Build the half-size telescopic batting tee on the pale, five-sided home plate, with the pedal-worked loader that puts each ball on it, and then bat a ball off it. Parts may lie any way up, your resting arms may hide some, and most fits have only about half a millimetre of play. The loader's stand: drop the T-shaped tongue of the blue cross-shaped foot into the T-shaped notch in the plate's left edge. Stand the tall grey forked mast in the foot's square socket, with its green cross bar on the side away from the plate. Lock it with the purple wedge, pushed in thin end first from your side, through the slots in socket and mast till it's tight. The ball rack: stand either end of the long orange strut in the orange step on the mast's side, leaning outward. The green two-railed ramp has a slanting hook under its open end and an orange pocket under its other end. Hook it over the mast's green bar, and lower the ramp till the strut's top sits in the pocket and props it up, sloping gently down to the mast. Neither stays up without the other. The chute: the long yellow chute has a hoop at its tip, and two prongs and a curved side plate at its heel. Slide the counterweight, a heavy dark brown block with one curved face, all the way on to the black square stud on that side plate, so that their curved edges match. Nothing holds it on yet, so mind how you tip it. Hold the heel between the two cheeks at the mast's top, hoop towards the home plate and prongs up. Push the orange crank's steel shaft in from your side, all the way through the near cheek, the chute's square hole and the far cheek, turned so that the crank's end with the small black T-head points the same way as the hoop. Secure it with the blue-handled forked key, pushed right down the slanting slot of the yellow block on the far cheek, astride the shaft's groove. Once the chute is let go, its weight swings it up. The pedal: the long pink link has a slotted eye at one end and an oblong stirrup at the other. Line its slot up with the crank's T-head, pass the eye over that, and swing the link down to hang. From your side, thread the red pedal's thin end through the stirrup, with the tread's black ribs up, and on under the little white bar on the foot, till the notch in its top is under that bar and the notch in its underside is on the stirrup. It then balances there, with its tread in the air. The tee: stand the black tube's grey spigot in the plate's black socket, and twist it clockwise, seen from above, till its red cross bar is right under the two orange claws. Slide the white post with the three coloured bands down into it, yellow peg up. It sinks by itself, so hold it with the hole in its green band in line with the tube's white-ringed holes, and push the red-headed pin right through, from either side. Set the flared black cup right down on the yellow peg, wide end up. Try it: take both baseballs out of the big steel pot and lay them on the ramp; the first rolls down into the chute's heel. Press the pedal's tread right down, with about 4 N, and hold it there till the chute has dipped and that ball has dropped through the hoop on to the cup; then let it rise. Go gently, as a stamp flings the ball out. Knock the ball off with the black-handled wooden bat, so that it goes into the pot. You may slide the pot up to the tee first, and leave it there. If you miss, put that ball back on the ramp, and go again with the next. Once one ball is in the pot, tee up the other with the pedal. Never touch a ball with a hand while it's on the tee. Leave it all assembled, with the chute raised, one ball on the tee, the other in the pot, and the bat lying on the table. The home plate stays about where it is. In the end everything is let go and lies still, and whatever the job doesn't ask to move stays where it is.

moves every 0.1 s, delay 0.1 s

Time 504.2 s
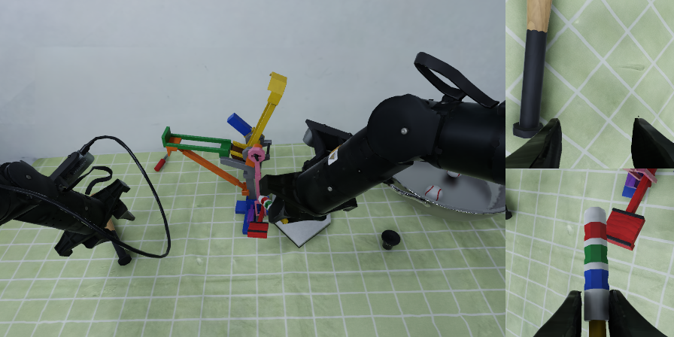C545 R503596320446582520584551515013 L430618336513589543568460561039

R503496508491513506490 L464494527511500516500
R503496509490514506490 L463492530511501517500
R502496509491512505490 L467492527510501515500
R503496509491513505490 L467490529512502516500
R504495509490514506490 L466489531513503517500
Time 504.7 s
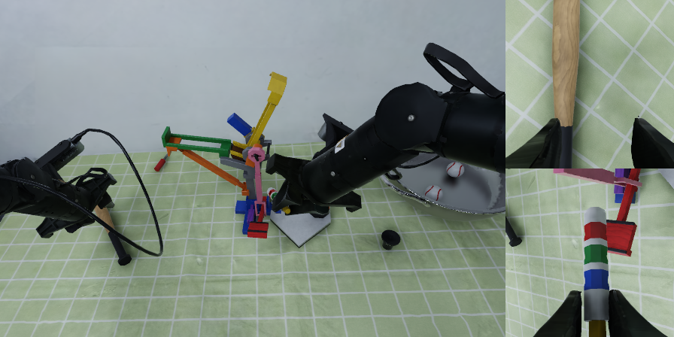C545 R504595324445581521582557494013 L417618345496585552577469556039

R503496508491511505490 L472489527511503514500
R503496509490512506490 L473487530513505514500
R504496510489514507490 L472486534514507516500
R502496507492511506490 L478488527512506513500
R503496508491512506490 L481487530512508514500
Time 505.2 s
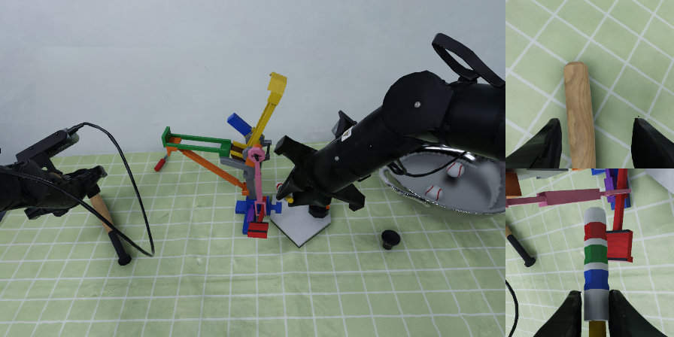C545 R506594327443579522575561474013 L407616355485576563585478547039

R504496510489514507490 L482487533513510515500
R506495513487517508490 L483487538515514516500
R506496513486519508490 L486487539516516515500
R506496513486519509490 L495489537515518512500
R506496513486519509490 L502491535514520511500
